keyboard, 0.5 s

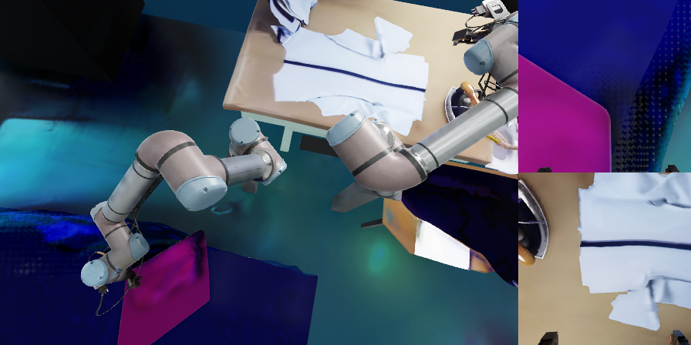R 683 832 646, 11 88 46, -97 0 23, 87. L -495 1242 -73, 0 100 -1, -50 0 86, 87. Camera 1280, 0 97 25, 100 0 0

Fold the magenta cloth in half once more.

-
